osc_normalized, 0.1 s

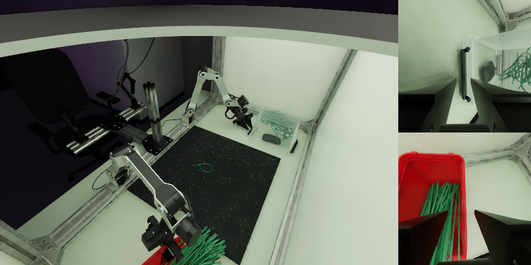R 400 -454 111, -11 -43 -90, -96 26 -1, 54. L 383 459 15, 70 6 -71, 72 -8 69, 30. Camera 632 -569 820, -41 65 -64, 85 53 0

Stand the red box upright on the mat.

[-0.009, -0.007, -0.018, 0.005, 0.012, 0.003, 0.67, -0.054, -0.006, 0.077, 0.009, -0.006, -0.002, -0.13]
